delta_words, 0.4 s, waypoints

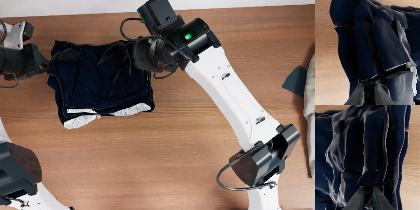R -42 652 369, -42 86 29, 90 43 2, 9. L -294 668 365, 40 85 34, 90 -44 4, 12. Camera 910, -1 93 36, 100 1 0

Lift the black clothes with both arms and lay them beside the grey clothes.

R right 11 up 4 away 1 tipaway 1 cw 1 close 9 L right 9 up 3 tipaway 1 close 12
